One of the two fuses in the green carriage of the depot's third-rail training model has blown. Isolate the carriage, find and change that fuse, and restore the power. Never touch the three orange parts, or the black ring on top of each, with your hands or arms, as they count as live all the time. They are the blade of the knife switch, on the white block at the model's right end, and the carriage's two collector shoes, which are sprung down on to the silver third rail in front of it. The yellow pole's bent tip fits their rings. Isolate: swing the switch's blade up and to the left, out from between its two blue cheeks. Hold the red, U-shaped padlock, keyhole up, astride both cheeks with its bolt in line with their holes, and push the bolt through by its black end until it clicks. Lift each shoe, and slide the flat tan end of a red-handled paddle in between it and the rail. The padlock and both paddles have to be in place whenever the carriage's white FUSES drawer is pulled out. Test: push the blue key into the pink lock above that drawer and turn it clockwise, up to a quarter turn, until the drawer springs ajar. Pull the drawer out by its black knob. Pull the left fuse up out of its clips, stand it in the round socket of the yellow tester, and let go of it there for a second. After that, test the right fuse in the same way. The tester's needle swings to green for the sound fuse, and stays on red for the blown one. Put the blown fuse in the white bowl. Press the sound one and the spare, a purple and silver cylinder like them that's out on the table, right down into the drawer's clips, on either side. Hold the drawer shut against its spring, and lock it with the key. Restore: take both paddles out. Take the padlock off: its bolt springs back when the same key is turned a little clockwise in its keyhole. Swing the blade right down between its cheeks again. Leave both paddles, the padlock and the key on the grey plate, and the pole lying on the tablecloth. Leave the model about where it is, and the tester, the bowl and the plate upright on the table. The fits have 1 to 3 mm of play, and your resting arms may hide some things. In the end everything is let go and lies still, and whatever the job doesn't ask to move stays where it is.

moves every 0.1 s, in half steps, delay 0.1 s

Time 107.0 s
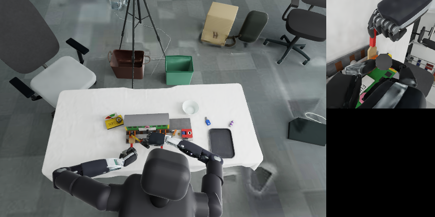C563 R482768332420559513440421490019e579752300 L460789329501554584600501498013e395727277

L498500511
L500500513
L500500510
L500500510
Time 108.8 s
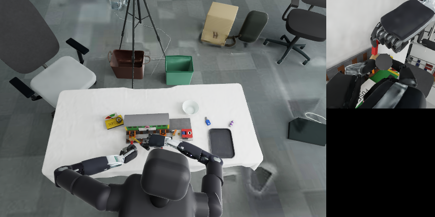C563 R482771330420558512441420490019e579753299 L460789333501554584600501498019e396727279

L499500498500500500505
hold
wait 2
L494490472
L486478445
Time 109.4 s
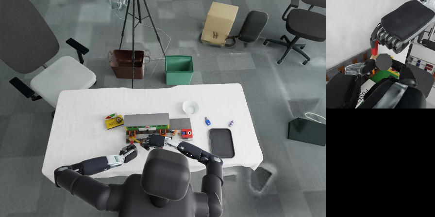C563 R482771330420558512441420490019e579754299 L460787331501553585600500499026e395726278

L487488457
L471482475498494501500
L453468478497488500500
L447466477497488500500
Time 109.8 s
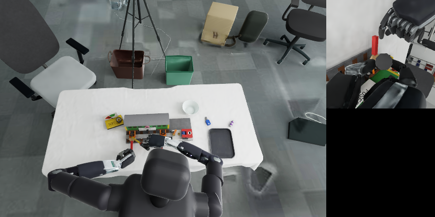C563 R482771330420558512441420490019e579754299 L456783325499554584600500501026e392720274

R500500487 L445466487497488502500
R502498476 L438464494496486501500
R503496465 L436462498497486500500
R501496474 L458478497498490501500
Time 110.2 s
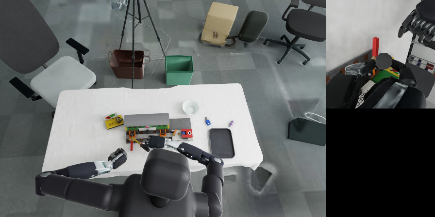C563 R482771327420559513440421490019e581754298 L443775322490556582599499513026e389705269

R505488484501498504490 L459478499497490502500
R514480485502498509490 L446468498496486501500
R516476485504498512490 L436460498497486502500
R510482490503498508490 L458476497498492501500
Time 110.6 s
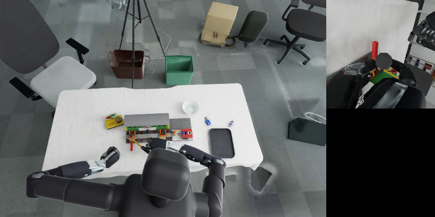C563 R484770324419557513442419489019e583754296 L434770322484558580598499520026e389694268

R522468503505496514490 L483492498
R538450514510496523490
R543450520513498523490
R544452519513496523490
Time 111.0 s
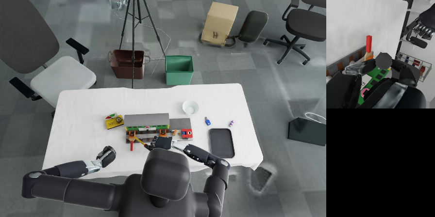C563 R491762327412544515453413483019e589752294 L431768322482558580597499523026e390688267

R547450519513496523490
R546450521513498523490
R553460520514500519490
R560468520515502514490
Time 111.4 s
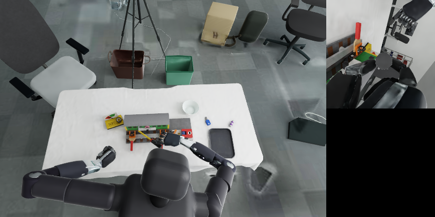C563 R501753331406528517468409473019e595749291 L431768322482558580597500523026e390688267

R564472522514504512490
R540480513510502510490e514506479
R543494510511508502490e517508472
R558500511514512499490
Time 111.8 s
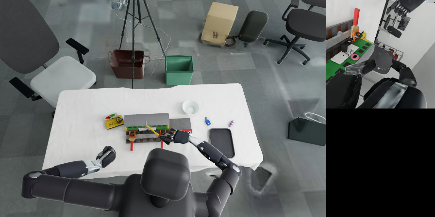C563 R511750335405522522471410467019e599748287 L431768322482558580597500523026e390688267

R570498512517514500490
R543498507510508500490
R541506504509510496490e515504471
R556514505516514491490e520502460
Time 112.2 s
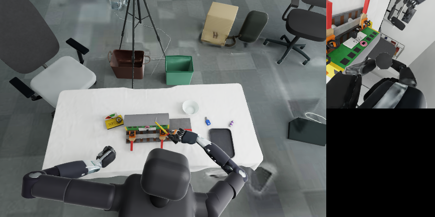C563 R524751338409522535464415461019e605746280 L431768322482558580597499523026e390688267

R558518504513516490490
R556520505513516488490
R560524502514518485490
R547518499510514487490
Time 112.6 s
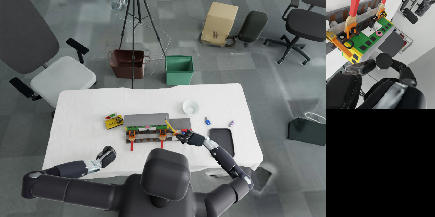C563 R537757339417527549450424459019e610744273 L431768322482558580597499523026e390688267

R545522496511514484490e515494466
R552528499513518480490e514494462
R536520498508512487490
R534522495507512482490
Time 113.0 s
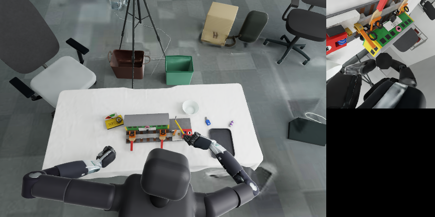C563 R547763339427533560437434460019e613741266 L431768322482558580597499523026e390688267

R545530496511518474490
R550538493510518470490
R546538491510518470490
R542538489508518471490
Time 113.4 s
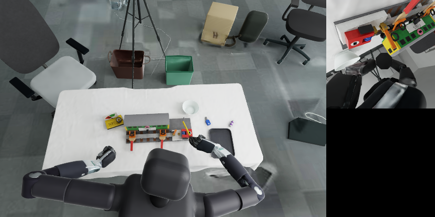C563 R557770339445542573419453466019e616736261 L431768322482558580597499523026e390688267

R539538488505518471490
R536538488507516470490
R533538487507516470490
R533540487507518470490
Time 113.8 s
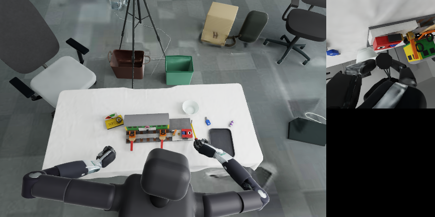C563 R566779337467548581406475477019e618733258 L431768322482558580597499523026e390688267

R533538487507516470490
R529540488505514474490
R521536491506512481490
R514532492504508485490
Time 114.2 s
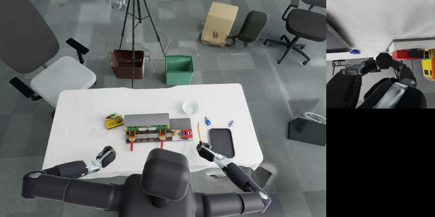C563 R573786336486549586401495487019e618732256 L431768322482558580597499523026e390688267

R506528495501504492490
R499524498 Le502496509
R497520500 Le503496510
R497514500 L501498504
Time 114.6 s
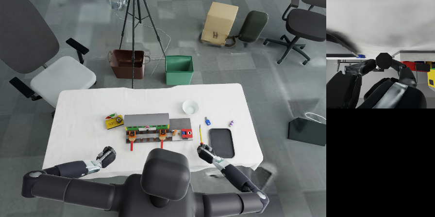C563 R575793335492548587400501490019e618735256 L431768322482558580597499522026e390687268

R494510499
R494508499e496516495
R494508499
R497510500
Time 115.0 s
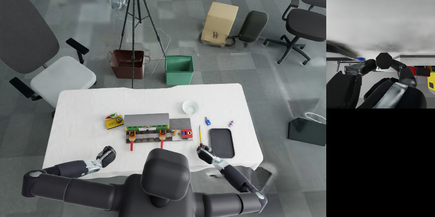C563 R575795335492548587401501490019e617737255 L431768322482558580597500522026e390687268

R496510501
R494506499
R494500499501500502527
R496498501500500500527
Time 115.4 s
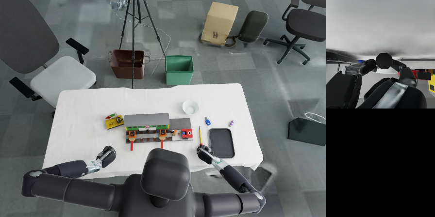C563 R575797335492548587400501490019e616738255 L431768322482558580597499522026e391687268

R494498499500498500513
R494498499501498502505
R494498499
R496498501
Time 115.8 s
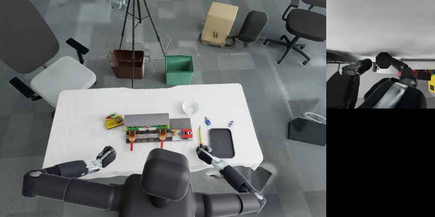C563 R575797335492548587400501490032e616738255 L431768322482558580597499523026e391687268

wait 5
R501464504
R503430508
R520444533499502498511
R531474554499502498511
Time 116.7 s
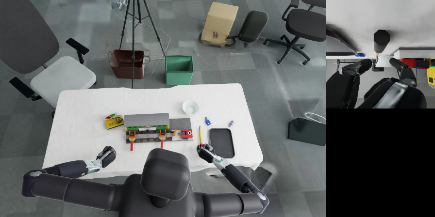C563 R575788337491549587401500490036e618735256 L431768322482558580597499523027e391687268

R537482565499502498507
R524488542
R524490545
R529496555
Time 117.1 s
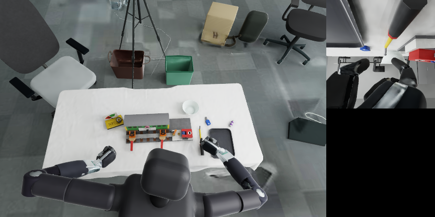C563 R581786347491550586401501490040e616736261 L431768322482558580597499523027e391687268

R536490568499504498500
R524492545
R524492545
R532496556497502500500
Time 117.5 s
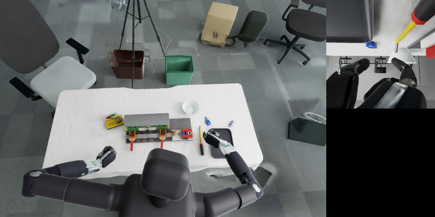C563 R586785358493551586400501491040e614739268 L431768322482558580597499523027e391687268

R536492563
R522492546
R518494537
R521498534
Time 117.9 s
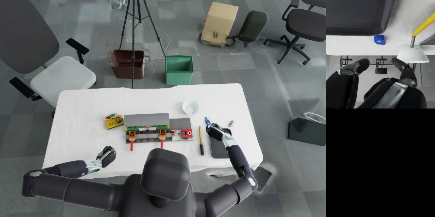C563 R591784368493552585400501492040e611741275 L431768322482558580597499523027e391687268

R520496533
R515498526497502500500
R511498522
R510498517
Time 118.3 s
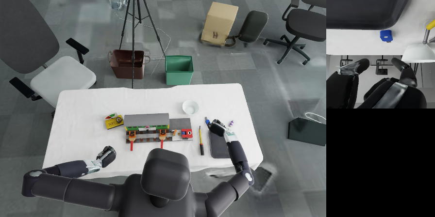C563 R594783374494552585400500492040e608741280 L431768322482558580597499523027e391687268

R510498513
R508500511
R508500511
R508500511
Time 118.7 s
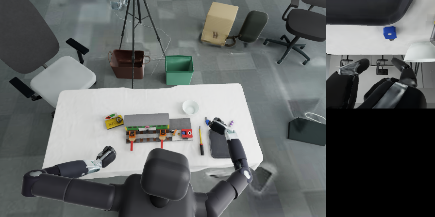C563 R596783376494552585400500492040e607741282 L431768322482558580597499523027e391687268

R508500511
R505500506
hold
hold
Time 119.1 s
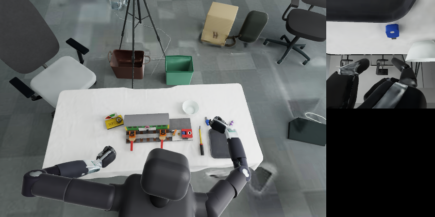C563 R596782377494552585400500492040e606741284 L431768322482558580597499523027e391687268

hold
R500506500
R497510500
R494512499
R496512501
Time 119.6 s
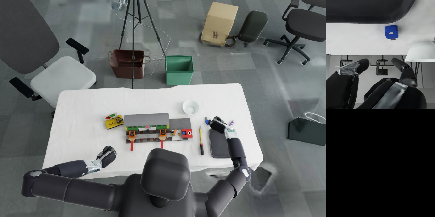C563 R596783378493552585400500492040e605741284 L431768322482558580597499523027e391687268

R496512501
R494512499
R494512499
R494512499
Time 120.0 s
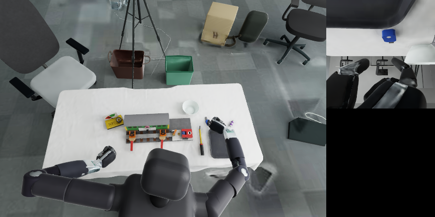C563 R594785378494552585400500492040e605742285 L431768322482558580597499523027e391687268

R496512501
R497514500
R494512499
R494512499e499494506
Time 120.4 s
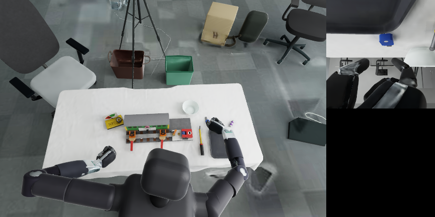C563 R593788378494552585400500492040e604743285 L431768322482558580597499523027e391687268

R494512499e499494506
R498510501
R498506501
R497508500
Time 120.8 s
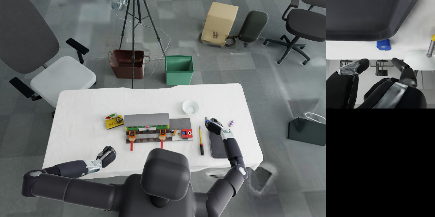C563 R592790378494553585400500492040e603743286 L431768322482558580597499523027e391687268

R497510500
R496514501
R497514500
R497512500
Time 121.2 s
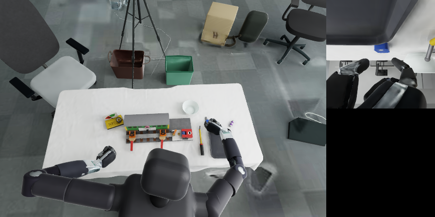C563 R590792378494552585400500492040e602744287 L431768322482558580597499523027e391687268

R500508500
R500510500499498498500
R500512500
R500512500
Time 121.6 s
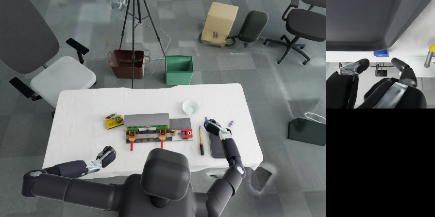C563 R590794378493553585400501492040e602745287 L431768322482558580597499523027e391687268

R500512500
R500512500
R500508500
R502506499
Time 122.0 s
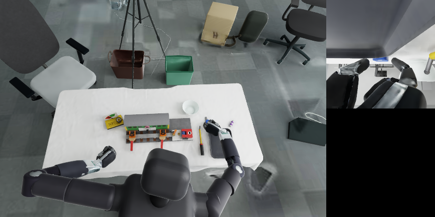C563 R590796378493553584400501491040e600745288 L431768322482558580597499523027e391687268

R502506499
R500506500
R500506500
R500506500
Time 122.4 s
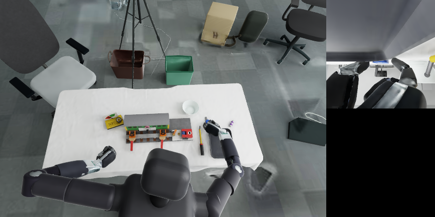C563 R590797378493553584400501491041e600746288 L431768322482558580597499523027e391687268

R501506502e500492507
R501508502e500492507
R500500500500500500500
R500500500
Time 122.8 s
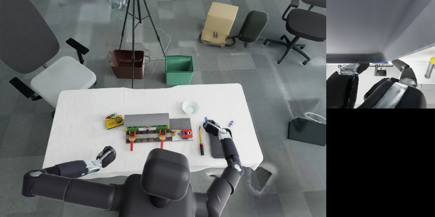C563 R590798378493552585400501491041e600745289 L431768322482558580597499523027e391687268

hold
hold
R503502498499500498493
R505500496499500498493
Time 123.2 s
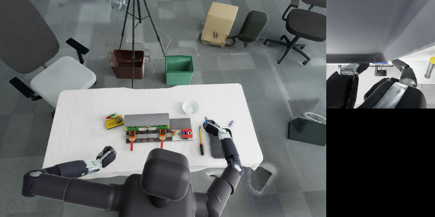C563 R590798378493552585400501491041e600745289 L431768322482558580597499523027e391687268

R503500498499500498460
R503500500500502500461
R500500500500500500479
R500500500500500500479
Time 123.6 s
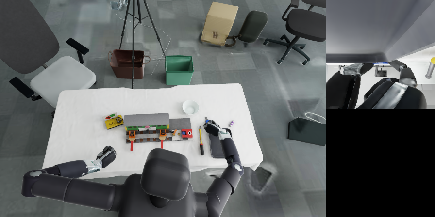C563 R590798378493553585400501491027e600744289 L431768322482558580597499523027e391687268

R500500500500500500479
R499476496
R498450491
R493442468507508500490
R482448446514514499490
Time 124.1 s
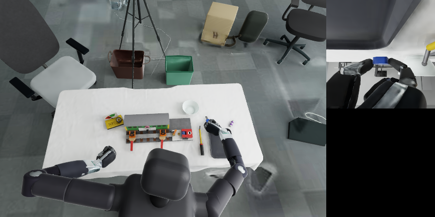C563 R590791376495552585400501493027e604742285 L431768322482558580597499523027e391687268

R476460435513514500490
R477468440510512500490
R480476447510510500490
R489486468506506501490
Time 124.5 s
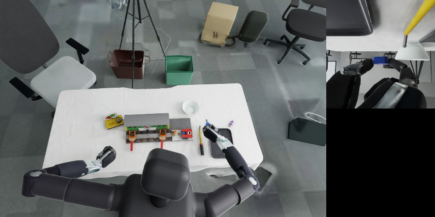C563 R585782363505543590400502504027e613738272 L431768322482558580597499523027e391687268

R492488476503506500490
R490484477506506501490
R489486476506504501490
R493488480504504499490
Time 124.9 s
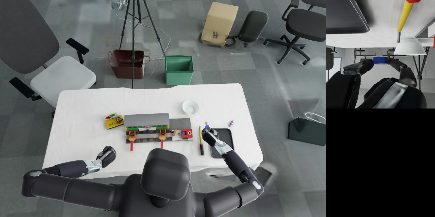C563 R583780359508541591400502508027e615736268 L431768322482558580597499523027e391687268

R494490485504504499490
R496492488
R494492489503502500490
R496492491
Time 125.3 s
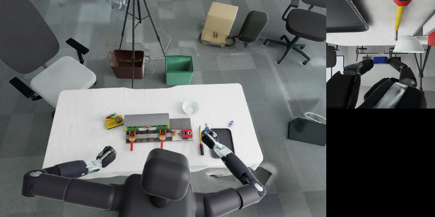C563 R582779356510539592401502511027e616734265 L431768322482558580597499523027e391687268

R496492491503504500490
R497492490
R498494494
hold
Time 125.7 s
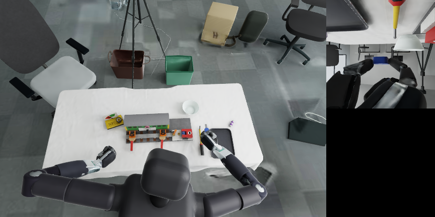C563 R581778354512538592401501512027e617733264 L431768322482558580597499523027e391687268

hold
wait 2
R475498484503498500490
R449496466504494499490
R437500457503490500490
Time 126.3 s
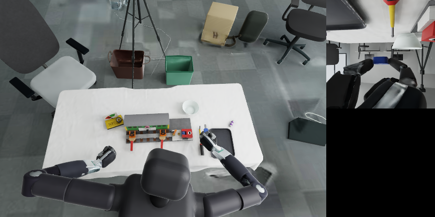C563 R578777352511536592401501512027e617733263 L431768322482558580597499523027e391687268

R463500475
R465500477502496499490
R449500469503496500490
R434500462501492502490
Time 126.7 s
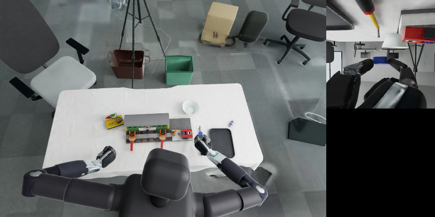C563 R567776345507534594400501507027e617733262 L431768322482558580597499523027e391687268

R460500477
R460500480501496502490
R447500473503496500490
R432498466500494500490
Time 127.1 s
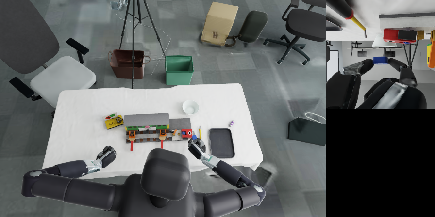C563 R557776339504533594400501504027e616736263 L431768322482558580597499523027e391687268

R460500480
R457498483501496502490
R441498479500496500490
R428496474
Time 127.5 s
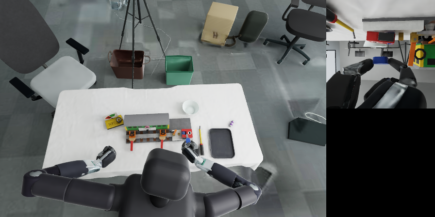C563 R548776335503533594400501502027e614741265 L431768322482558580597499523027e391687268

R458496487
R456496491
R440496490497498500490
R424494485
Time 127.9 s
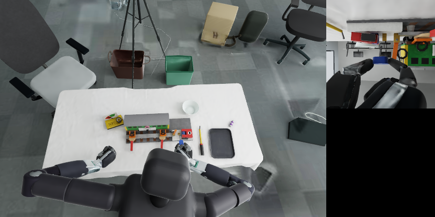C563 R536775332502535594400501501027e609749269 L431768322482558580597499523027e391687268

R454496492e470536513
R453496498496500501490e462540516
R438496502493502500490
R425494504494502502490
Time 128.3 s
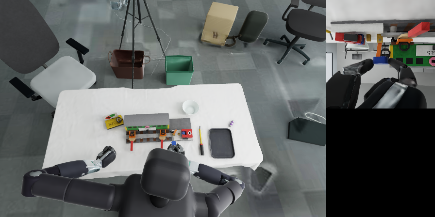C563 R526775331502537593400501501027e602756273 L431768322482558580597499523027e391687268

R454498502
R455498507496502501490
R441498515492504499490e428546514
R426494516491504502490e410550513
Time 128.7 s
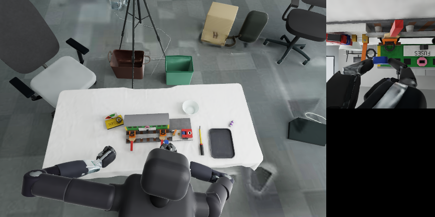C563 R515774332504541591400502503027e591763278 L431768322482558580597499523027e391687268

R456498508495504504490
R457498513496502501490
R444498525493506500490
R435494524491506502490e408528504
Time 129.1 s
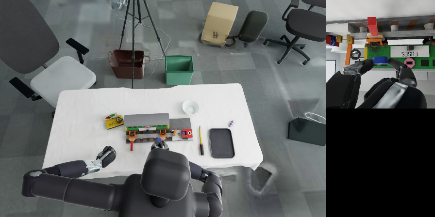C563 R504774335506545589400501506027e577769281 L431768322482558580597499523027e391687268

R456496515494502502490e430526488
R466500511492502503490
R469500516494504499490
R469496516496504501490
